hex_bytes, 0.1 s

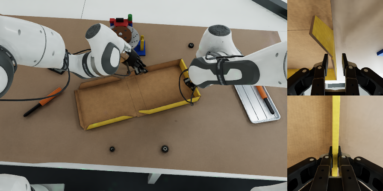R 263 808 495, 0 100 -2, 95 0 31, 10. L 33 802 594, 55 82 15, -26 0 97, 30. Camera 837, 3 87 49, 100 -4 0

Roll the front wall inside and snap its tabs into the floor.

800800800800800800FFD800800800800800800A98
